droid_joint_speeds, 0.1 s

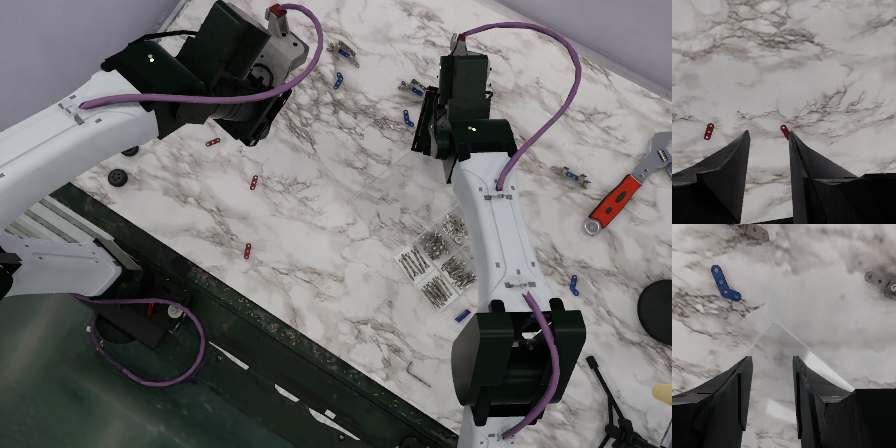R joints 33 138 118 -39 3 12, 475 -2 51, 47 22 -85, 35 -94 -5, 30. L joints -12 86 65 -42 0 0, 324 241 123, 45 -9 -89, -20 -98 0, 29. Camera 149 -12 770, 15 10 -98, 52 -85 -1

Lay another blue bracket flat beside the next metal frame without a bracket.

[-0.14, -0.35, -0.49, -0.06, -0.01, 0.17, 0.65, 0.00, 0.00, 0.00, 0.00, 0.00, 0.00, 0.66]
